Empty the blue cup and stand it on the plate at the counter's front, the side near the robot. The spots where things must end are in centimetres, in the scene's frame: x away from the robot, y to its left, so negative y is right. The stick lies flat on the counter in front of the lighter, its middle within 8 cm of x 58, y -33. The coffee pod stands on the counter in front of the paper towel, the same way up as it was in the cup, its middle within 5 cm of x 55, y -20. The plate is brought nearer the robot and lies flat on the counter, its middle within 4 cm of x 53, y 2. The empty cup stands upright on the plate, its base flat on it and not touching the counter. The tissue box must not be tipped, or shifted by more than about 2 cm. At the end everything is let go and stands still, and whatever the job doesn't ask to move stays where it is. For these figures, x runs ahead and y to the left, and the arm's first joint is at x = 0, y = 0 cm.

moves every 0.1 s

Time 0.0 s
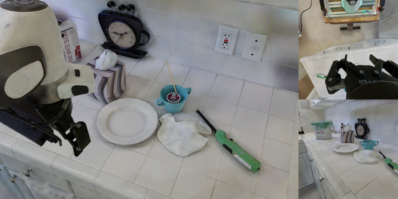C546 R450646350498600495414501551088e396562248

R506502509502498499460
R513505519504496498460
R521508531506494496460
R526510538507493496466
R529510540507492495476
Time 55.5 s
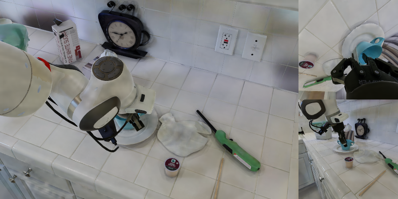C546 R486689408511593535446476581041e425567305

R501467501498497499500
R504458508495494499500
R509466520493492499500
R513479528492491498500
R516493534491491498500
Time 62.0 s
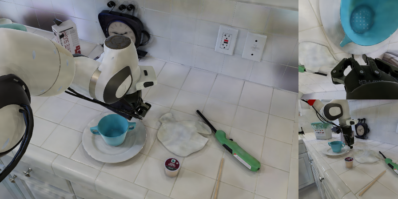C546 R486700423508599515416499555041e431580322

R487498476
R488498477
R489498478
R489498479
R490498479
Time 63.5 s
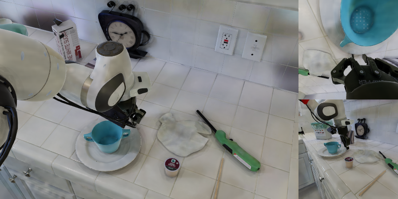C546 R482699416508599515416499555041e429575317

R497499493
R497499493
R497499493
R497499493
R497499494
R498499494
R498499495
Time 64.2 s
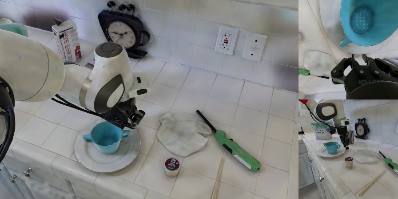C546 R481699415508599515416499555041e428574316

R499500497
R499500498
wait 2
R501491501
R502482503
R503463505500500500530
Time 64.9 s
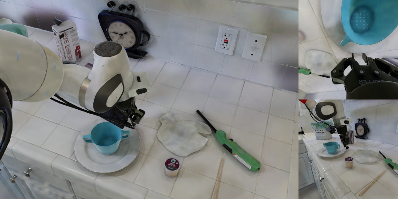C546 R482697415509598516416499555042e428573315

R504447506500500501530
R504435503499500501527
R504429501499500501518
R503440498499500501508
R502452498
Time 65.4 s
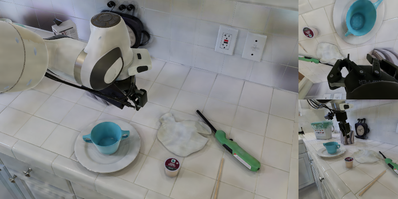C546 R483676415509598517416498555071e425568307

R501472499
R501487501
R502496503
R502500504
R502500504
R502499504
R502499504
R502499504
R502499504
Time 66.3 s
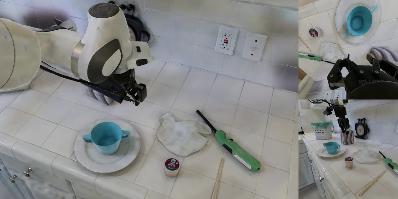C546 R482671414509598517416498555071e423566304

R502499504
R503499505
R503499506
R503501505
R503502505
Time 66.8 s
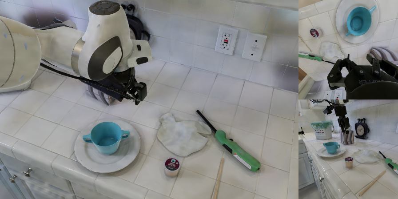C546 R482670414508598516416498555071e424566304

R502503504
R502503504
R502502504
R502502504
R502502504
R502502504
R502502504
R502502504
R502502503
R501501502
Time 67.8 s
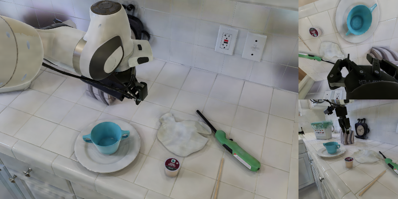C546 R483670415508598516416498555071e424567305

hold
hold
hold
hold
hold
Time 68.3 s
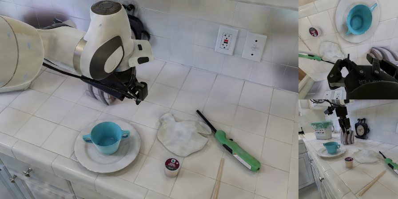C546 R483671415508598515416498555071e424567305

done
